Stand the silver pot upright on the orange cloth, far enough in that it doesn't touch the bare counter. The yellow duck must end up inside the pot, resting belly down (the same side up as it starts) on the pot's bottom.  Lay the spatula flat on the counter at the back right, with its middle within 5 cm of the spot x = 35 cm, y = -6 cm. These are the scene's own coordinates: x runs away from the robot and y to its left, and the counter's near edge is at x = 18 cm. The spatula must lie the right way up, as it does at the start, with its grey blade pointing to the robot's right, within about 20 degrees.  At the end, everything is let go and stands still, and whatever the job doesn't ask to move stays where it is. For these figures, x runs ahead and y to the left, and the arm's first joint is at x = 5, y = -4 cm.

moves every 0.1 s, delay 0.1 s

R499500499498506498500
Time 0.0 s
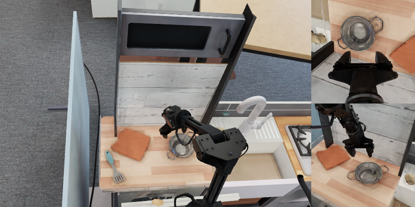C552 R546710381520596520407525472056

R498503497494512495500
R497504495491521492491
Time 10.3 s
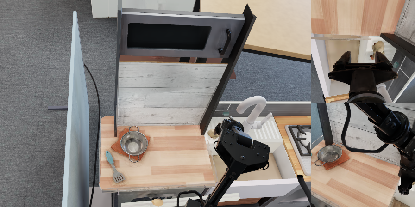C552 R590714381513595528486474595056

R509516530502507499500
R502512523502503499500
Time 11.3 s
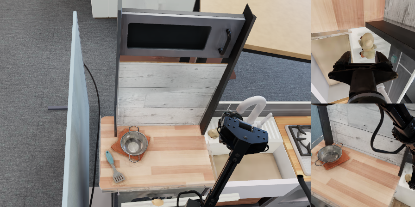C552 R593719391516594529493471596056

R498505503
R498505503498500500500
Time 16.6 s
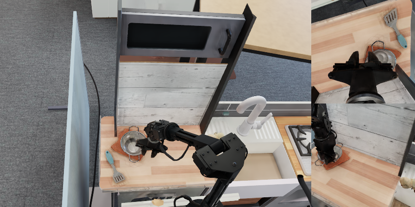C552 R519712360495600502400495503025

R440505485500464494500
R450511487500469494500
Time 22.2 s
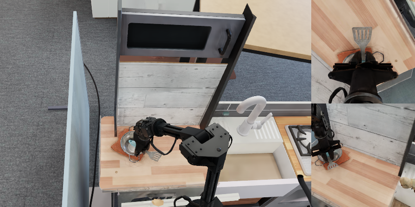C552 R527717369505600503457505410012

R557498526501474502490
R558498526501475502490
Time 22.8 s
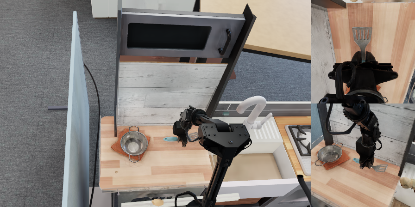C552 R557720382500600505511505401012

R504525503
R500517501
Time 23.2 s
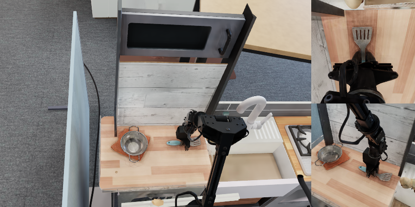C552 R558728382500600504511504401013

R499497502501500501509
R499498501
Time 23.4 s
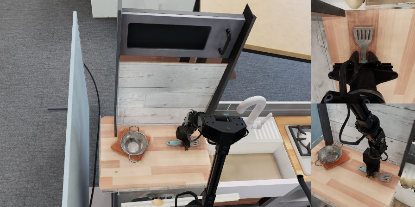C552 R558728383500600505511505401022

R499498501
R499497501
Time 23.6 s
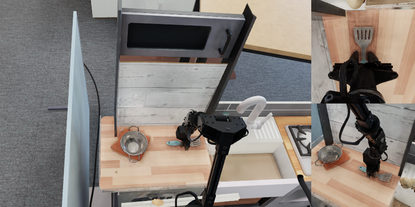C552 R558728383500600505511505401022

R500498501
hold
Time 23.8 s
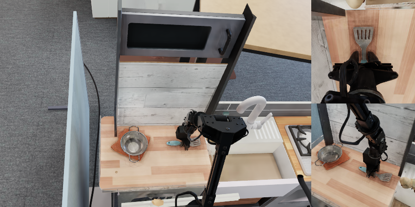C552 R558728383500600505511505401022

hold
hold
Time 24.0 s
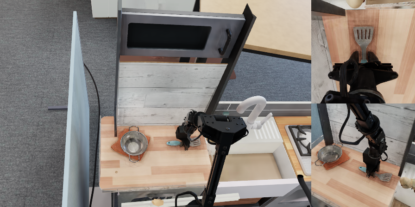C552 R558728383500600505511505401022

R501487500
R501476499
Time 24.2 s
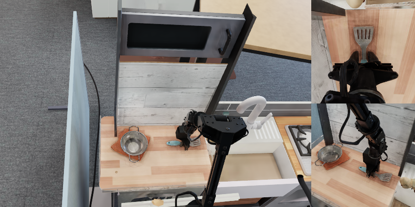C552 R557728382499600504511504401022

R517472490503501499510
R533471484506502499510
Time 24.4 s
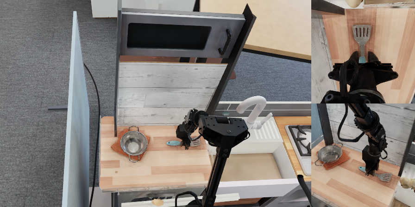C552 R558722382499600507511507401026

R549480479507504499518
R555488478508505499513
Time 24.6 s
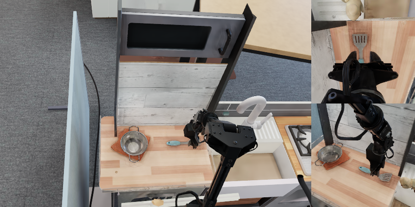C552 R568717378500599511512510401036

R558495488509506500516
R558498500510506500510
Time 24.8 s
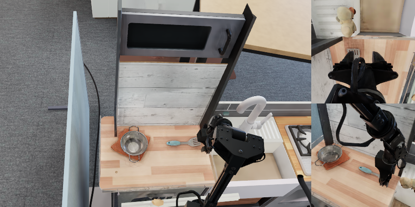C552 R578716376500599517510517402047

R544504516507505500509
R529507529504504500505
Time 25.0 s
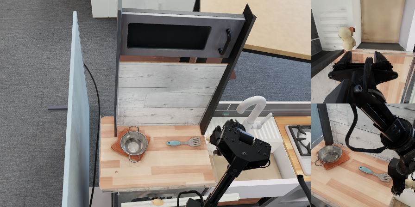C552 R588715377501597523506523403053

R514509528
R504508521
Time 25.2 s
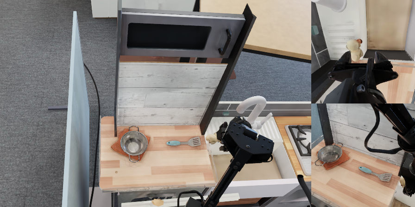C552 R592717384501597524505524403056

R500504511
R499501505
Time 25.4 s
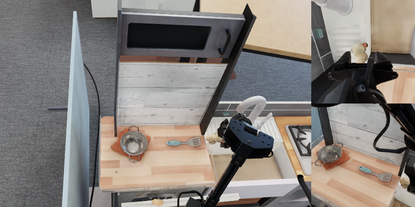C552 R592718386501597525506525403056

hold
hold
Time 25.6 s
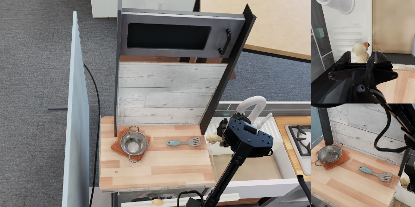C552 R592718386501597525506525403056

hold
R499508506498500499500
R498515511495500499500
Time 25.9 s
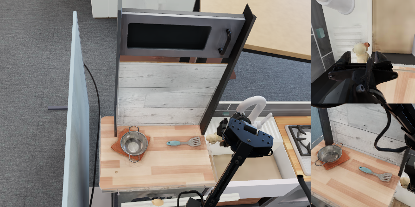C552 R592719387501597525504525403056

R497519510494499500500
R498519507495499500500
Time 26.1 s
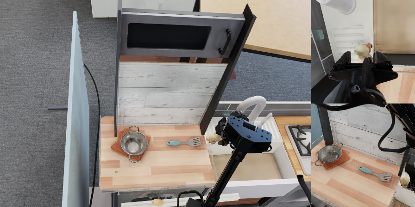C552 R591722390501598521504521402056

R499516502496499500500
R499513501
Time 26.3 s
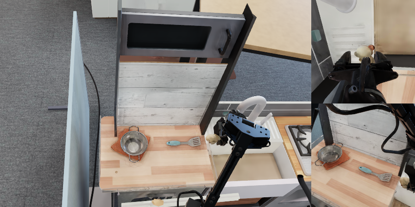C552 R591726390501598518504518402056

R500507501499499499460
R500502500500499499460
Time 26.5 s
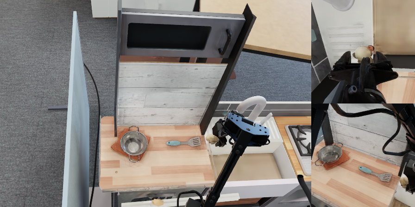C552 R591727390500599517504517402044

R501500501500499499471
R501500501500500499488
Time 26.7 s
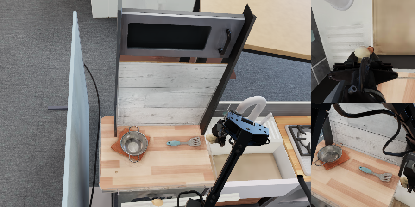C552 R591727390500599517505517402024

R500499501500500500491
R500500500500499500492
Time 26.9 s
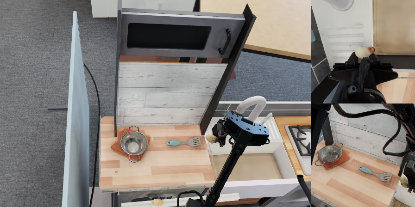C552 R591727390501599517504517402024

R500501500500499500492
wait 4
R500491499
R500483498
R500486498
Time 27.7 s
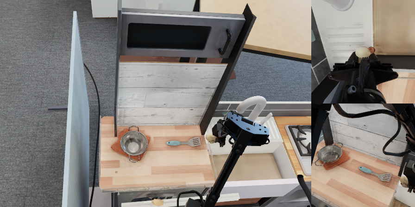C552 R590727390500599516505516401023

R501493499
R501499498
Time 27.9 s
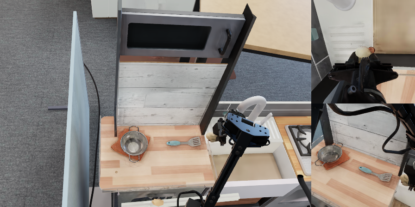C552 R591725390500599517505517402023

R500500498
R500499498
R501499498
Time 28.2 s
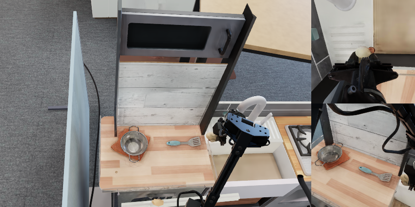C552 R591725390500599517505517402023

hold
hold
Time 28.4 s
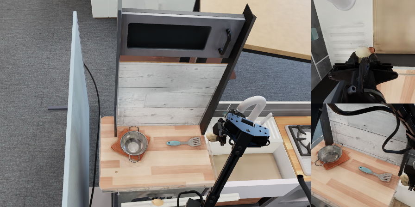C552 R591725390500599516506516401023

hold
R501489495502500500490
R502477492504500500490
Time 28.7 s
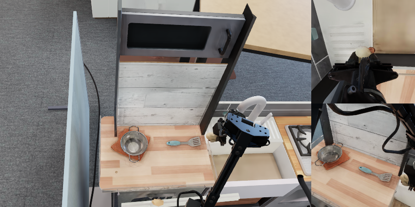C552 R591724390501598517506517402023

R501472476506500500490
R500475460505501500490
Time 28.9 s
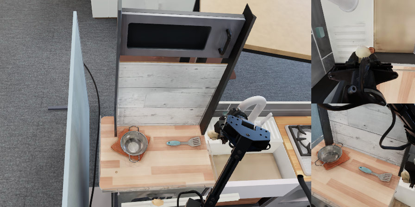C552 R590718387501598521508520402023

R479481462502502501490
R459486472500502500490
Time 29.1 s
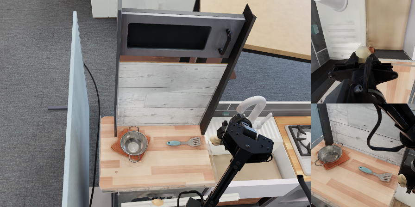C552 R589713377501598521506521402023

R443491484498500500490
R435495493497497499490
